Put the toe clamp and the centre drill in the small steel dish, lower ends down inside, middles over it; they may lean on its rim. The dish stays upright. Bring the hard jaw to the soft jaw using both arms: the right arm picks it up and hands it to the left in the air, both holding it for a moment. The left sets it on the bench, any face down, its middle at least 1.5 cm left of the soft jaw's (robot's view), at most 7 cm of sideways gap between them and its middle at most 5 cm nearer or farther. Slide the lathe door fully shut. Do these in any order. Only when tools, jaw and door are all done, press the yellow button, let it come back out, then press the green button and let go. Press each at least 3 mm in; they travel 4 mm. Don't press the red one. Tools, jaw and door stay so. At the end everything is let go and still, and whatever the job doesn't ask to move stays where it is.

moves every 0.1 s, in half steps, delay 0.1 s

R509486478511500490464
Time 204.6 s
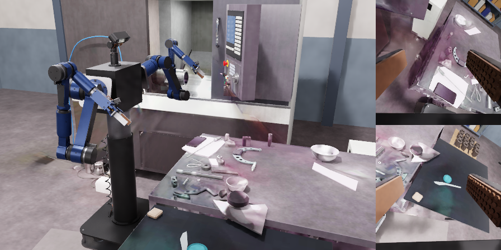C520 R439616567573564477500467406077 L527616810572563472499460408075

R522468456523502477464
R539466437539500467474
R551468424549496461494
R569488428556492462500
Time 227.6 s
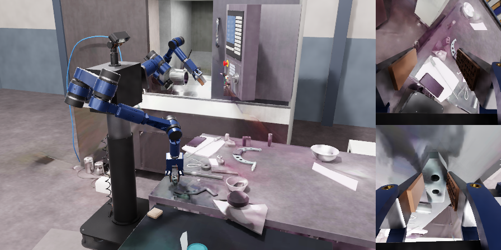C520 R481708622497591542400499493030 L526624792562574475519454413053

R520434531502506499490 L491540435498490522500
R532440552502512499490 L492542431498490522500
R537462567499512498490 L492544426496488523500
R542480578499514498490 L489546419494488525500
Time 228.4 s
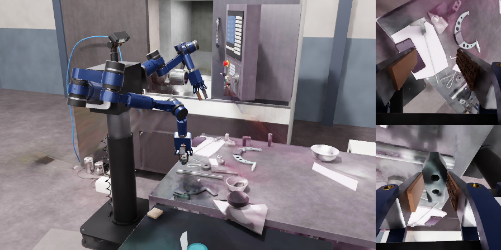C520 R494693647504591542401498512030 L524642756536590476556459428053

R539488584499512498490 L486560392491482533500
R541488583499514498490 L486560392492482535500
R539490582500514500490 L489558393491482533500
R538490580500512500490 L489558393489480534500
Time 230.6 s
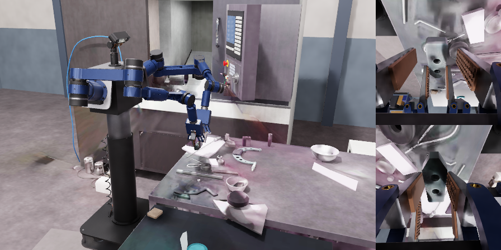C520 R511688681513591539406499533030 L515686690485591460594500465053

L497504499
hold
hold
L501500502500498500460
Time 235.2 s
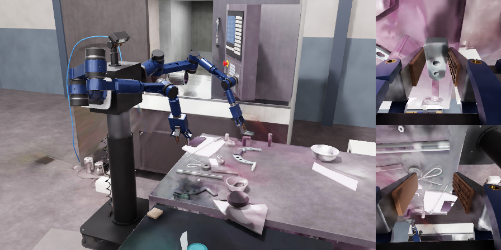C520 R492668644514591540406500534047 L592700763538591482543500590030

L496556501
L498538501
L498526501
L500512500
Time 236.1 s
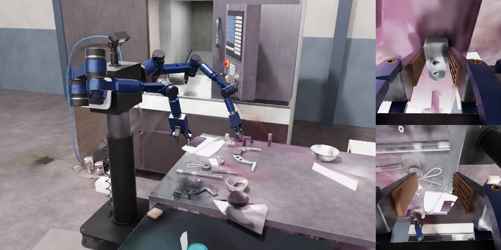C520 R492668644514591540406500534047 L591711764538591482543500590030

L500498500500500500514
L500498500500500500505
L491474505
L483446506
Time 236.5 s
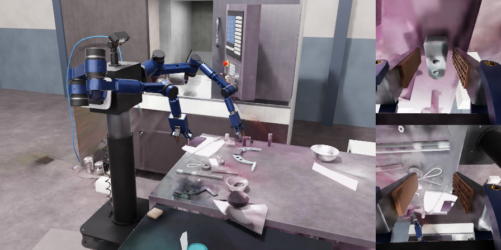C520 R492668644514591540406500534047 L591710763538591482543500590043

L477416519499500496500
L471398532497500492500
L454422561491500493500
L437452585485498495500
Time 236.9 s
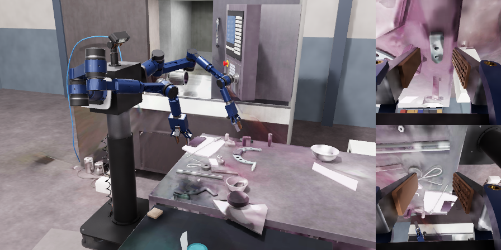C520 R492668644514591540406500534047 L584693768540589479544501590043

L437472606485494495500
L442482615485492493500
L456468618486488486500
L469448618489482481500
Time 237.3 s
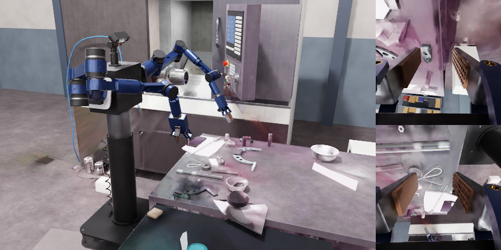C520 R492668644514591540406500534047 L572686789547583469541510591043

L477434613494478477500
L483428611495474474500
L486428607500474470500
L488432613505470473500
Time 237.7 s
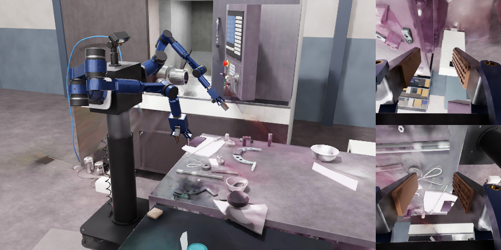C520 R492668644514591540406500534047 L568671811567569473529509595043

L483440617510464475500
L482440613514466474500
L481436609514464474500
L478432604514464474500
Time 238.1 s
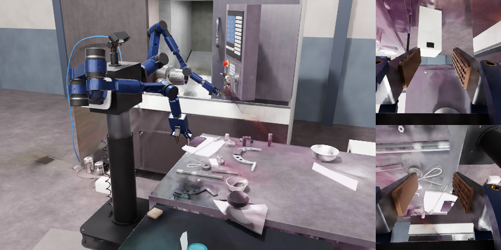C520 R492668644514591540406500534047 L566655835585553497505498600043

L479428599514464474500
L478428597514462474500
L479428595513464472500
L483428594513466472500
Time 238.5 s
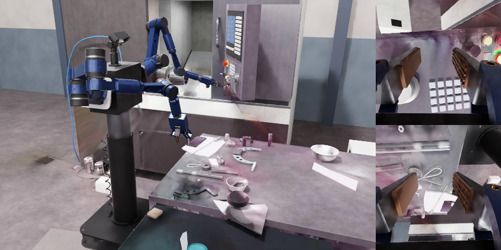C520 R492668644514591540406500534047 L562638858591531527474490596043

L486430595514466474500
L485430593512468474500
L480426590514468476500
L477424589519468476500
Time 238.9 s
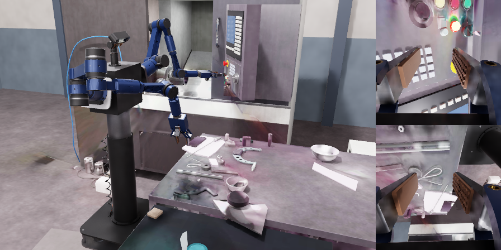C520 R492668644514591540406500534047 L558621880584507553448487584043

L481424588518470474500
L483424587518470474500
L483422587518468472500
L485422587517468470500
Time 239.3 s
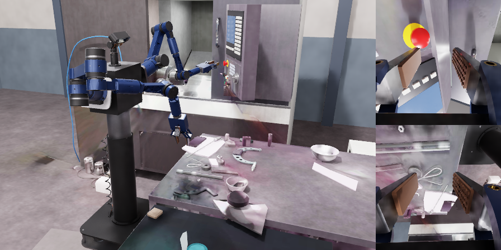C520 R492668644514591540406500534047 L554602900567482572426488566043

L480430580516468473500
L474436574514468476500
L478454551511476483500
L482470532507484489500
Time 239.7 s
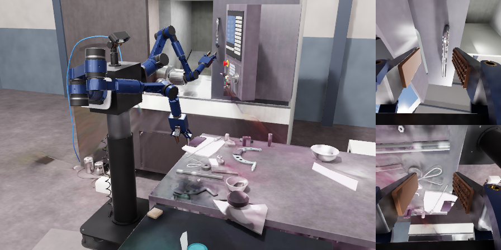C520 R492668644514591540406500534047 L548587917543461582411497545043

L490488514502494495500
hold
hold
hold
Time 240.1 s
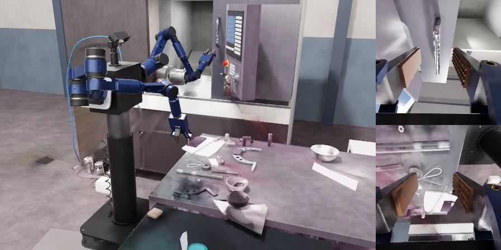C520 R492668644514591540406500534047 L547584921537458583408499540043

hold
L511492517
L518482536
L523470551
L529462562
L532458569
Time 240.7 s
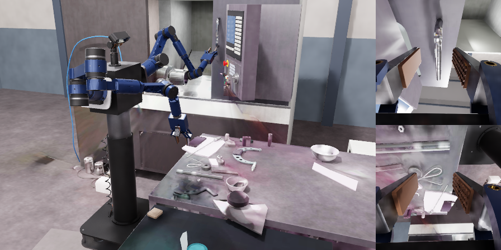C520 R492668644514591540406500534047 L551581929538459583409499541043

L534456575
L529460568499500498500
L524464559
L498478541
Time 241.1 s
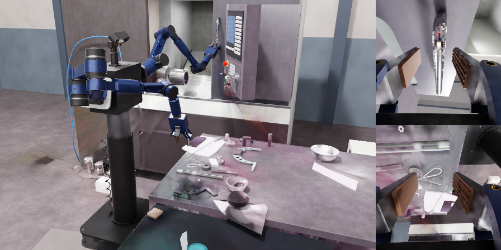C520 R492668644514591540406500534047 L559572944538459583409499541043

L475490524
L464496518
L459498517500498500500
L500500500500500500495
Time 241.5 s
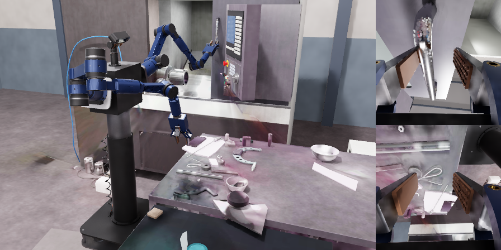C520 R492668644514591540406500534047 L555570950538459583409500542046

L500500500500500500495
L483492500
L501496497
hold
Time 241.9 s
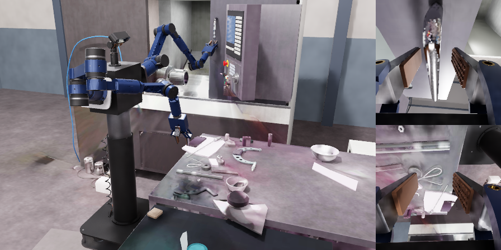C520 R492668644514591540406500534047 L553570950536459584409501541042

hold
hold
L494498502
L489498504
L487500505503500501500
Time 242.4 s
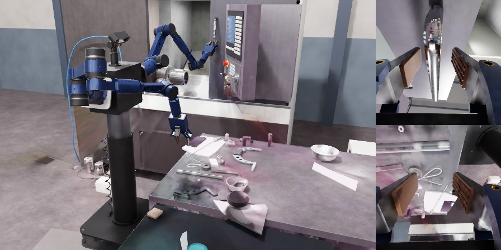C520 R492668644514591540406500534047 L553570950537459584409501541042

L485496506
L477498508
L470498511
L455498517501496502500
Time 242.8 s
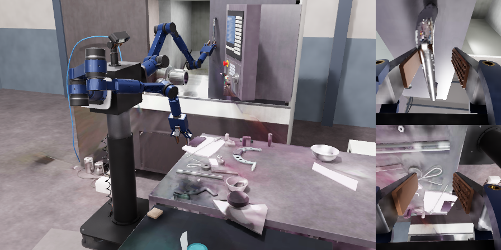C520 R492668644514591540406500534047 L549570952537459583409500541042

L446500520503494501500
L431498525503492501500
L419498530501490502500
L404496535503490501500
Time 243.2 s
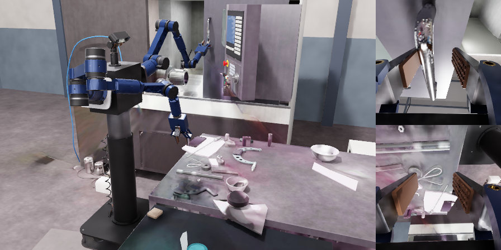C520 R492668644514591540406500534047 L536570957534458584407500537043

L397498538503490501500
L392498537503488501500
L390496538503488501500
L391498540503488503500
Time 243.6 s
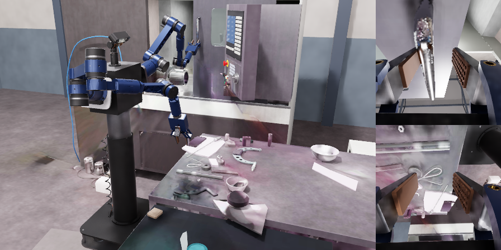C520 R492668644514591540406500534047 L514569965527457586405501530043

L391498540503488503500
L389500541501488502500
L389500539501488502500
L390498538503490503500
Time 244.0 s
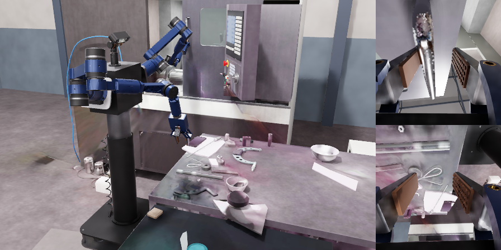C520 R492668644514591540406500534047 L491569973520456587403501523043

L391500540503490501500
L387500541501488502500
L387500539501488502500
L387500539503488501500
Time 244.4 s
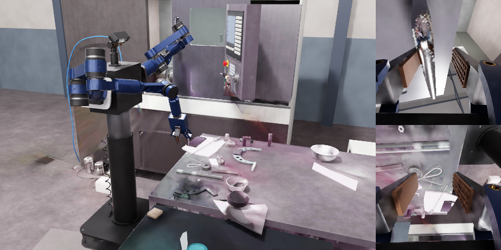C520 R492668644514591540406500534047 L467569982514455588401500516043

L387500539503488501500
L390502538500490500500
L394502537500490500500
L407500530501490502500
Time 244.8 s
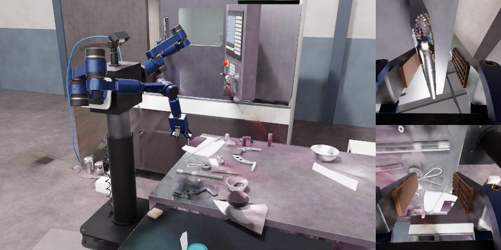C520 R492668644514591540406500534047 L444569991507454588400500508043

L419500528500492500500
L434500522502494499500
L445500518502494499500
L459502515
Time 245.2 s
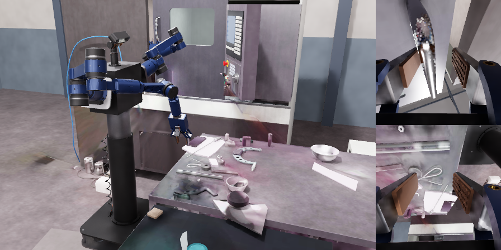C520 R492668644514591540406500534047 L428569996502453588400500502042

L469500509500498500500
L484500504
hold
hold
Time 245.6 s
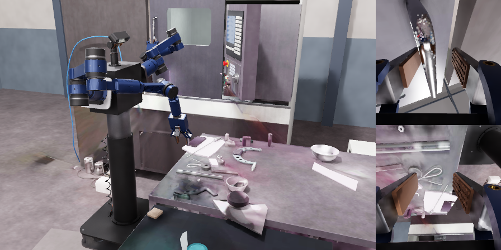C520 R492668644514591540406500534047 L423569998500453588400500501042

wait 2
L489500504
L479500508
L472500510
L467500510
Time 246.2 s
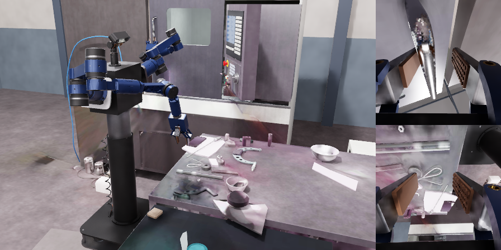C520 R492668644514591540406500534047 L421569999501453588400500502042

L469500509
L473500508
L481500505
L484500504
